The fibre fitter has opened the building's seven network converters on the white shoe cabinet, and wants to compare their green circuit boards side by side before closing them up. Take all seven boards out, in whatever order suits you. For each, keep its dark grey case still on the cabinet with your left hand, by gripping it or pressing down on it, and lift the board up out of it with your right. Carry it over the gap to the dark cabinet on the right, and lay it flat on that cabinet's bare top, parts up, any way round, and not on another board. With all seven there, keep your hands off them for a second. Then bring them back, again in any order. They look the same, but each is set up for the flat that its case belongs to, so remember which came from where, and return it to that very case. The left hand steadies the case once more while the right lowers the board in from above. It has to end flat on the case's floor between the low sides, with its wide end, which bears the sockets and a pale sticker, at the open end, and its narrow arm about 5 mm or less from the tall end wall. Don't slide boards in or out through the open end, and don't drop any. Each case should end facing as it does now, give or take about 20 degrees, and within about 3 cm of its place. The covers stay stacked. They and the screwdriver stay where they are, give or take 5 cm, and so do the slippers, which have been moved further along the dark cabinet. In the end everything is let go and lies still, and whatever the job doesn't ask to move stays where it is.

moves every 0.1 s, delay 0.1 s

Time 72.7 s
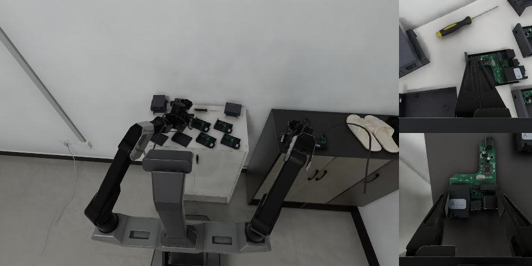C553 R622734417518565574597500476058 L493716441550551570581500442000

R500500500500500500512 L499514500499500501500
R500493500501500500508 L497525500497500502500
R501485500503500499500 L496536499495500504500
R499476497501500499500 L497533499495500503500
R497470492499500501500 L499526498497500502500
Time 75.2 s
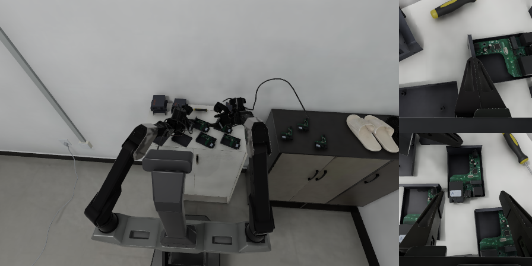C553 R516718432429558540549499587069 L493729442548555568582500442000

R488520502 L499503499
R493521502 L499503500
R497514501 L500503499
R498508499 L500503499
R499503499 L499503500
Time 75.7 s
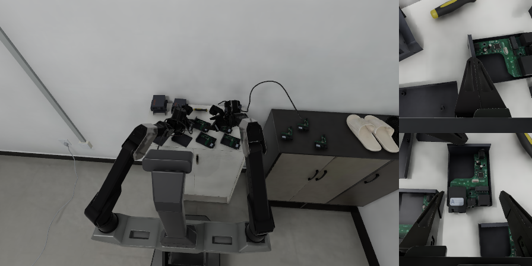C553 R512726433428558538546500589069 L493729442548555568582500442000

L499502500
L500502499
L500502499
L500502500
L500502500
L500502500
L500502500
L500502500
hold
L499502499
R497507500 L500502499
R495514500500499499500
R494518500
R495518501
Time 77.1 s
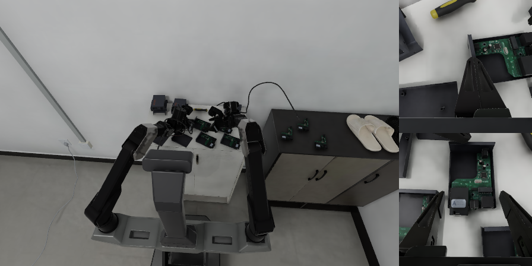C553 R510728433428558537545500589069 L493729442548555568582500442000

R498512500
R499506500
hold
hold
hold
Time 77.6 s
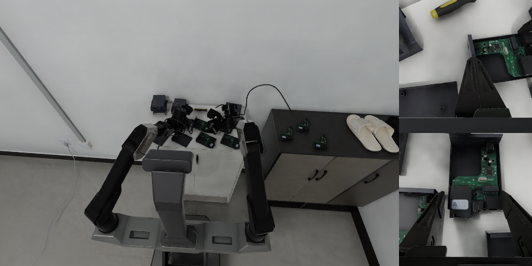C553 R509732433428559536545500589069 L493729442548555568582500442000

hold
R501501500500500500475
R501500500500500500475
R500500500500500500486
R500500500500500501487
R500500500500500500487
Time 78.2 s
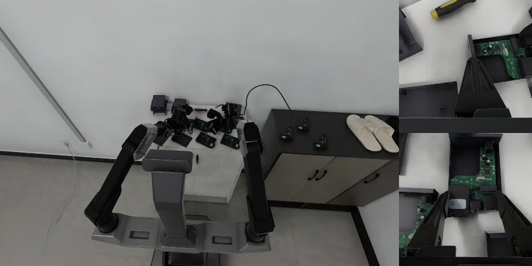C553 R509732433428559536545500589058 L493729442548555568582500442000

R503497502501500500490
R505493503
R507484501
R508476499
R508472497
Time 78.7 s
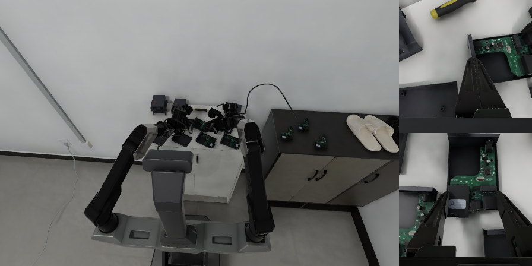C553 R511731433428560536545501589058 L493729442548555568582500442000

R508468497502501501490
R519471492502505500490 L501496502
R529475487501508500490 L502491504501500499500
R547475485501514500490 L502477504503500497500
R560473487502519500490 L502463504506500496500
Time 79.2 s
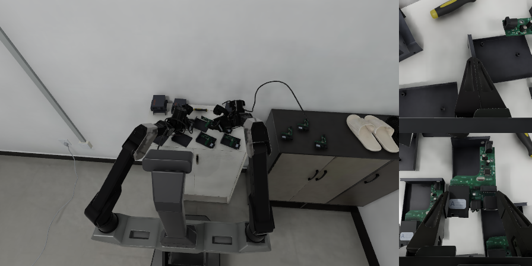C553 R519721429431560540551502586058 L493729442548556568582500442000

R570475491502523500490 L502456503507500495500
R574478494503524500490 L503448503509500493500
R575484498503525500490 L506451494508500494500
R576488500502526500490 L510455485507501495500
R575492502501525500490 L516461469506503495500
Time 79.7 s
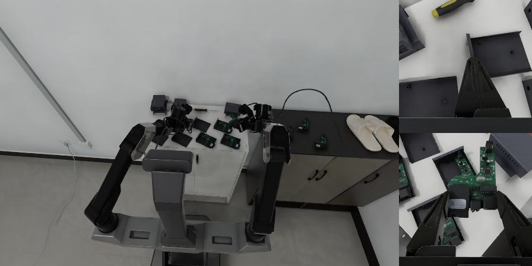C553 R552714427452559565581501559058 L492725438548557567581500442000

R575494504501525500490 L518464460505503495500
R575497506501526499490 L518465458504503496500
R575499507501526499490 L518466460504503495500
R573502509501524500490 L514467472505502494500
R574505512500524500490 L511468483506501494500
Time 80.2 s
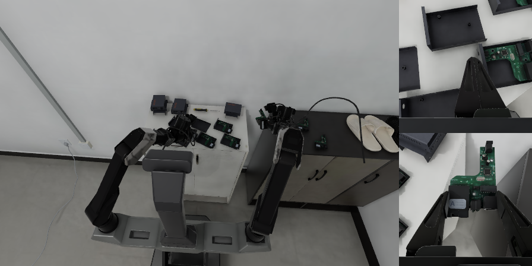C553 R588712430485559579598500518058 L498725418550561562578500438000

R573511516500523500490 L508468496506500494500
R571514519500522500490 L506468503506500493500
R560520520499517501490 L506467506507500493500
R550522522499513501490 L506467506507499493500
R535527520499509501490 L506466507506499493500
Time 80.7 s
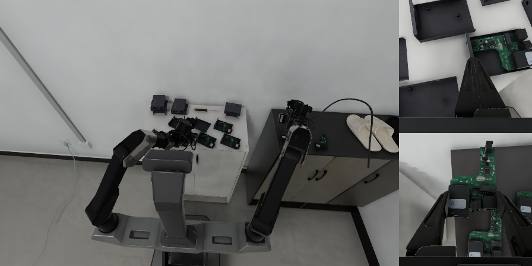C553 R621715439514558580598500482058 L499725414550561562578500437000

R523530517499505500490 L506467506506500493500
R512537512 L505475504505500495500
R506540509 L503485503503500497500
R502532505 L502493501
R500522501 L501497501
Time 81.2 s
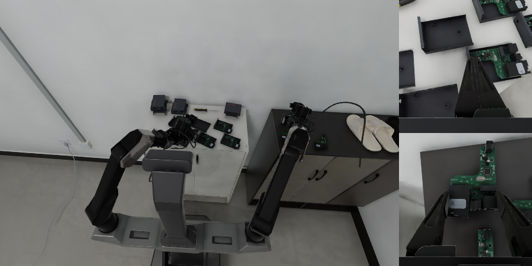C553 R629729446520558579597499476058 L500718415552556564578499437000

R500511500 L500497501
L500498501
hold
hold
hold
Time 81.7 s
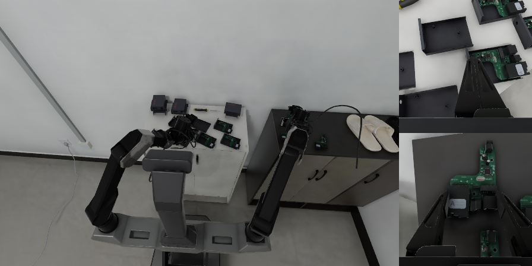C553 R629733446519559578597500476058 L500718415552556565578499437000

hold
R500499500500500500514 L500506500
R500499500500500500512 L500513499499500501500
R500492500501500500508 L500524499497500503500
R500485500502500499500 L500535498496500505500
R498475496501500500500 L499533497496500504500
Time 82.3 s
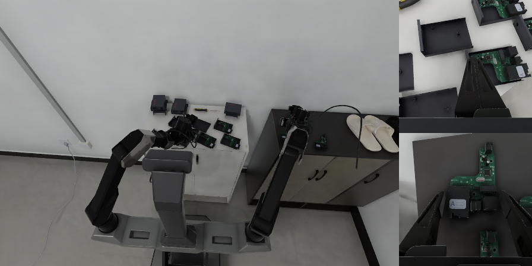C553 R629732446520559578597500476069 L500720416552555565578499437000

R496469491499500501500 L499526497496500503500
R487472490500497500500 L499518497497500503500
R480478492501494499500 L499513498
R462485487500489499500 L499509498
R447487484499484499500 L500507498
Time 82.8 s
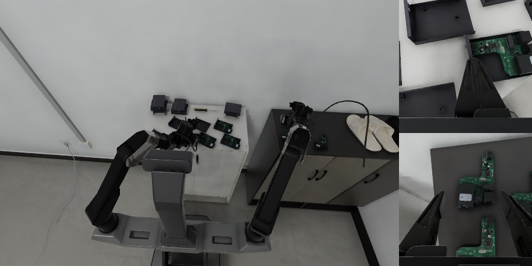C553 R624722442516559579598500480069 L500728415550559563578500437000

R434489479499479500500 L500506498
R430484478501477499500 L500505498
R428487475500476499500 L500505498
R427489475499475499500 L500505498
R428491476499475500500 L499505498
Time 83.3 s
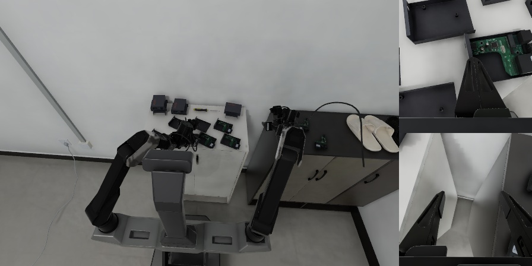C553 R592720431487561578598499518069 L500729415550560563578500437000

R427493476500475500500 L499504498
R427497475499475499500 L499504499
R427498474499474499500 L499504499
R426498474499474500500 L499504499
R427499474498475500500 L499503499
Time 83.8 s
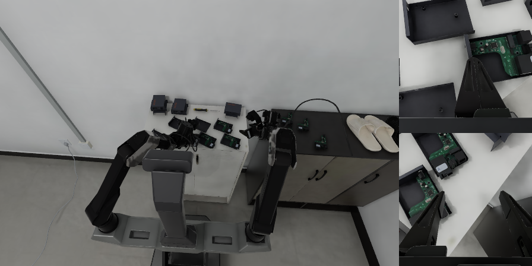C553 R558719419455563564581498558069 L501729415551559563578500437000

R428501475498476500500 L499503499
R429501475499477500500 L499503499
R440503478499481500500 L499503499
R450504481499485500500 L500503499
R467509488499490500500 L500503499
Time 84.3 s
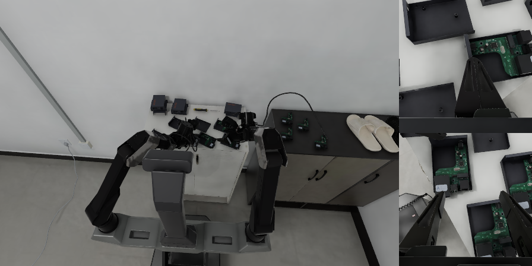C553 R526719408436564543555499583069 L501729415551559563578500437000

R479513494499494500500 L500503499
R488518498 L499502499
R493520500 L500503499
R496514499 L500502499
R498508498 L499502499
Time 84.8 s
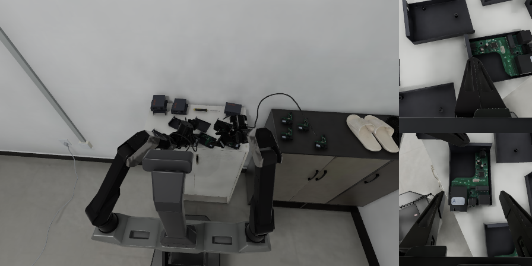C553 R518725406433564538549499587069 L501729415551559563578500437000

R499503499 L500502499
L500502499
L500502499
L499502500
L499502500
L499502500
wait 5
R498507501
R496514502
R495518501
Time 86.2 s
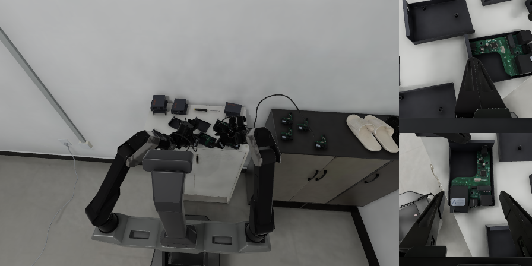C553 R517727407433563538549499587069 L501729415550559563578500438000

R496518501
R498511501
R499505500
hold
hold
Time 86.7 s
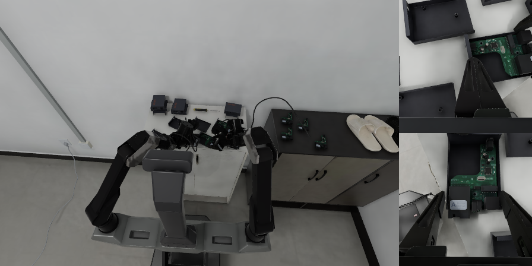C553 R516732407433564537548500587069 L501729415550559563578500438000

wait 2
R501500500500500500476
R500500500500499500476
R501500500500500500486
R501501500500500500487
R500500500501499500487
R503496500
R505493501502500500490
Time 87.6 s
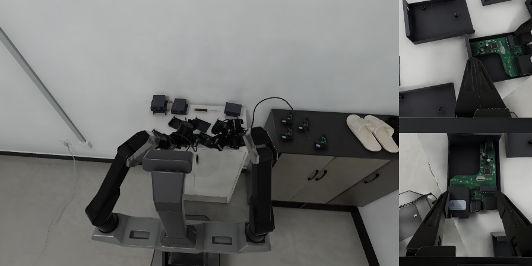C553 R516732407433564537548500588058 L501729415550559563578500438000

R507482499501501500490
R507472497500500500490
R508470500501501500490
R510473502
R523482501502505500490 L501495502
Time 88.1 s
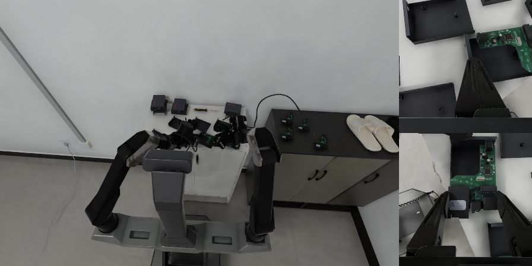C553 R519725406433565536549501587058 L501729415550559563578500438000

R535486501502509500490 L503489504501500499500
R553488500501515500490 L503475505504500496500
R566488499501519500490 L503460505507500493500
R575489499502523500490 L505455507508500492500
R577490499502524500490 L509451510509500491500
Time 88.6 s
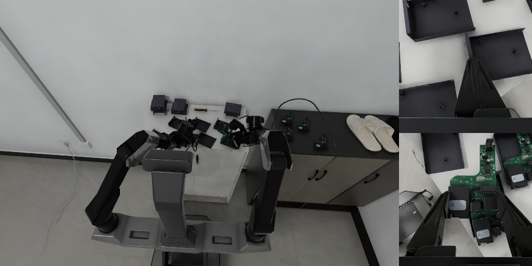C553 R541721405442565549566501575058 L500728415549562562578500437000

R577492498502524500490 L520452520511500489500
R578494498502525500490 L529453529513500487500
R579495498501526500490 L539459537516500485500
R579497497501526499490 L543464541519500484500
R578497497501525499490 L544466541519500483500
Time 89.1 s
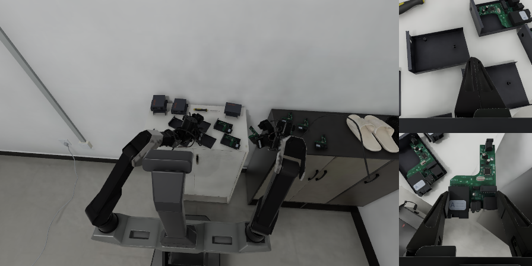C553 R577719405467565569591501542058 L509723424554551567578500437000

R578499497501524500490 L542466538517500484500
R579500498501524500490 L533463529514500487500
R579502497500525500490 L523462520512500489500
R577503497500523499490 L513460511510500491500
R575503497500521499490 L507457506509500491500
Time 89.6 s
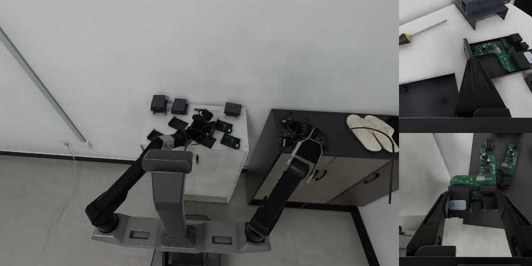C553 R614719404499564577600501501058 L523726437559537572577500437000

R563505497500517500490 L505457504508500492500
R552507497500514500490 L504458504507500492500
R534513499500509501490 L504458504507500492500
R522516501500505500490 L504460503507500493500
R512526504 L503467503506500494500
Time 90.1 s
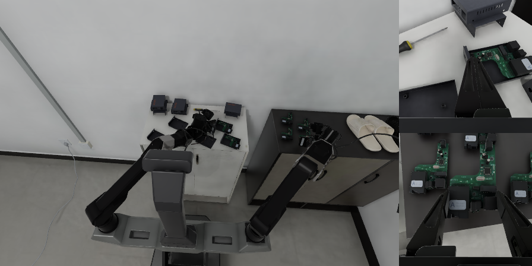C553 R639721404517564575597500477058 L524722437560533573577500437000

R507533506 L502480501503500496500
R502530503 L501493500
R500523500 L500498500
R500511500
hold
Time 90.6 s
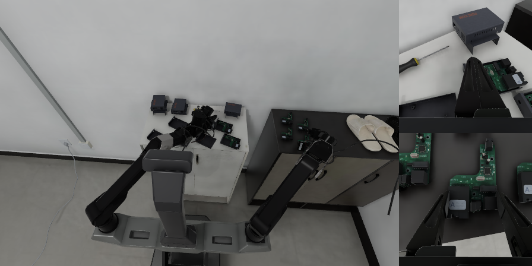C553 R642733405518565574597501475058 L525715438561527574577499437000

hold
R500498501
R500498501
hold
R500499501500500500514 L500508500
R500499501500500500512 L500515500499500502500
R500493500501500499508 L499527499497500504500
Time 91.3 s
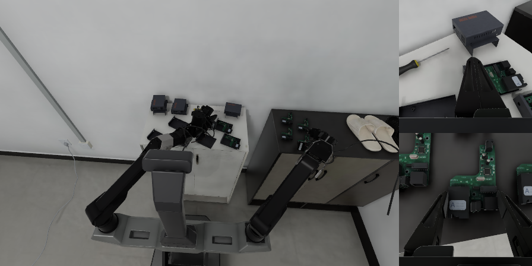C553 R642733405519564574597500475065 L525715438562526575577499437000

R500485500502500498500 L499535498497500504500
R498475496501500500500 L498533498497500503500
R496470492499499501500 L498528498497500503500
R490474497500497500500 L499518499498500502500
R484480503502495500500 L499513499
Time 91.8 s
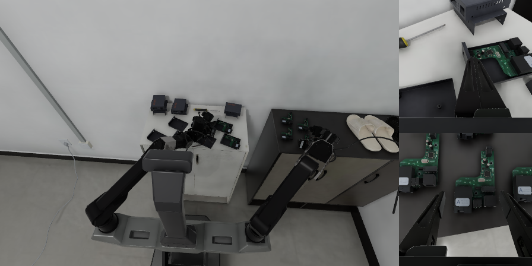C553 R640726404518565574597501476069 L525728437560532573577500436000

R466487509503488501500 L499507500
R450489514504481501500 L499505500
R437492518504476502500 L499505500
R431491520505473502500 L499505500
R427494521506470503500 L499505500
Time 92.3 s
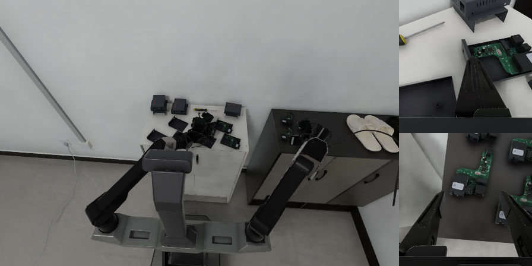C553 R619720410494559580600504505069 L525729437560531573577500437000

R426497520506469503500 L499505500
R427500520505469503500 L499504500
R428502521505469503500 L500504500
R428504521505469503500 L500504499
R428506521504469503500 L500504499
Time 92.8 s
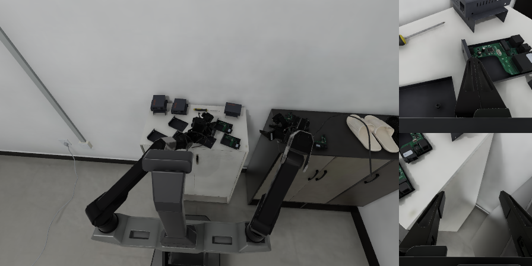C553 R583717419449549571582503557069 L525729437561531573577499437000

R428508521504471503500 L499504500
R429509521504472503500 L499504500
R440511516502478502500 L500503499
R452512514501483502500 L500503499
R468514509500489502500 L499503499
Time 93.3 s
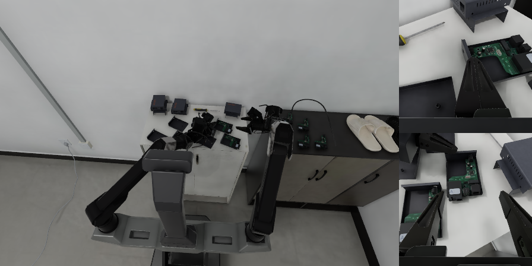C553 R551718428421542545549499587069 L525729437561531573577499437000

R480518507500494501500 L499503500
R489521503 L500503500
R493521502 L500503499
R496513500 L500503500
R498506499 L500503500
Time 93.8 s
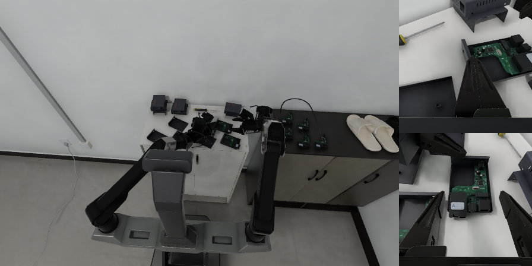C553 R543725430417540539542499591069 L525729437560531573577499437000

L500503500
L500503500
L500502500
L500502500
L499502499
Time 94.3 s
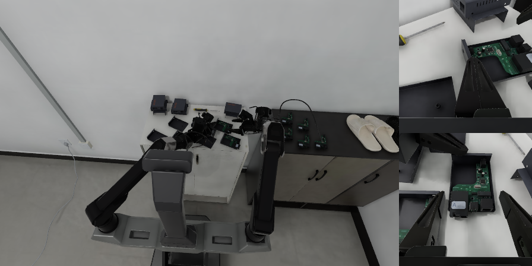C553 R543726430417540538542499591069 L525729437560531573577499437000

L499502499
L500502499
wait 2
L499502500
L499502500
R499508501
R497515501
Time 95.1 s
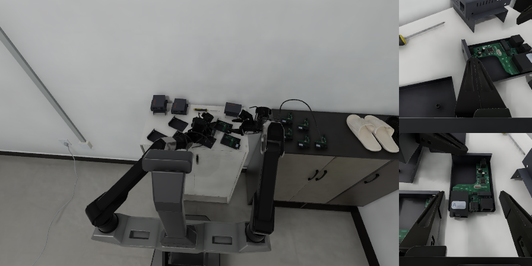C553 R543726430417540538542499591069 L525729437561531573577499437000

R496518501499501500500
R494518501
R496510501
R498505500
hold
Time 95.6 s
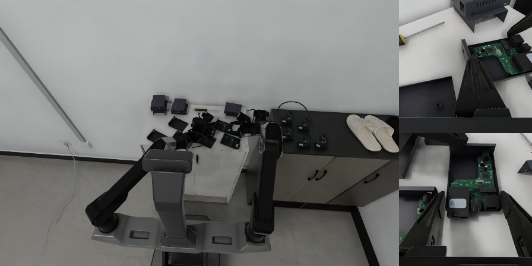C553 R542732431417540539542500591069 L525729437561531573577499437000

hold
hold
R500500500500500500476
R500500500500500500476
R500500500500500500486
R500500500500500500487
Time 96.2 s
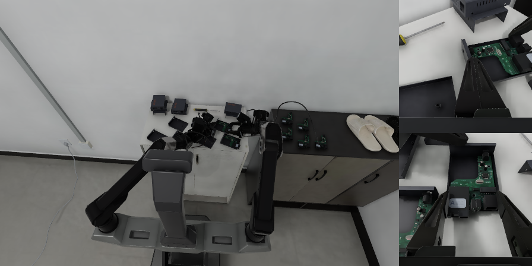C553 R542732431417540539542500591058 L525729437560531573577499437000

R500500500500500500487
R502496500501500500490
R505492500502500500490
R507481499
R508472498499500500490
R511469500501501500490
R512473501502502500490
R525482500501506500490 L502495502
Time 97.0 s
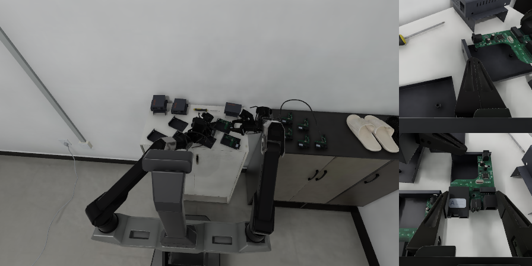C553 R544725430417541539543502590058 L525729437560531573577499437000

R538486500501510500490 L504490504
R558488500501516500490 L503476505503500497500
R570488500502521499490 L502462504506500494500
R578489499502524499490 L502453503507500493500
R579490498502524499490 L502445503508500492500
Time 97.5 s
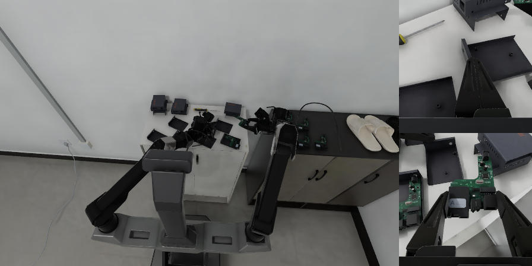C553 R567720431429541557563502578058 L525729437560535572577500436000

R579492497502524499490 L506447494507499492500
R579494497501525500490 L509448486506499492500
R579496497501525500490 L516453469504499494500
R578496497501525499490 L519456459502499495500
R578498497501525499490 L522458455502500495500
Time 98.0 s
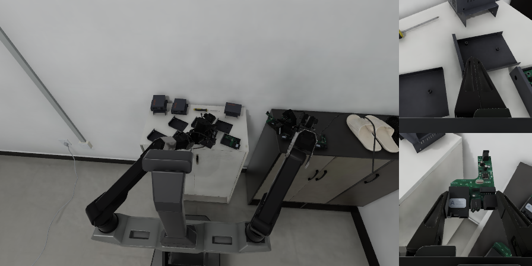C553 R605718431459541582590501544058 L526726429557539573579500438000

R578500497501524499490 L520459458502499494500
R578501497501524499490 L515463471503499494500
R579502497500524499490 L512464482504500493500
R577504497500523500490 L508463495505499492500
R576505497500522500490 L506462503506499491500
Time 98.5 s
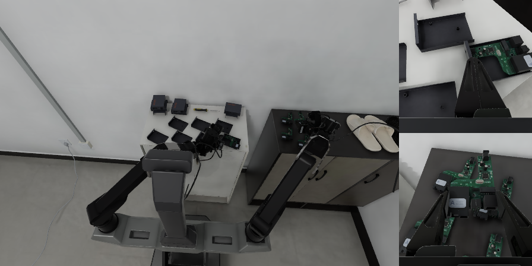C553 R643717430498540591600500502058 L532725411555544571579501439000

R564508497500518500490 L505462505506500491500
R553510498500514500490 L505462505505500491500
R535515499500508500490 L505461505506499491500
R523518501500504500490 L506460506506499491500
R513528503 L504470504504500493500
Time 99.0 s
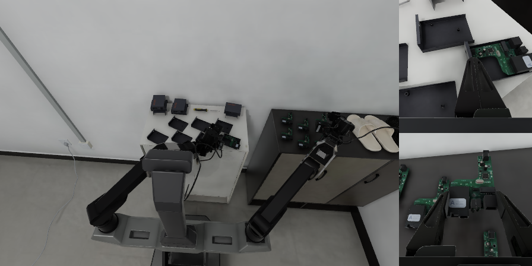C553 R669720430521540589597499477058 L532722412555542572579500439000

R507536506 L502483502502500496500
R503532504 L501493501
R501523501 L501497501
R500510500 L501498500
hold
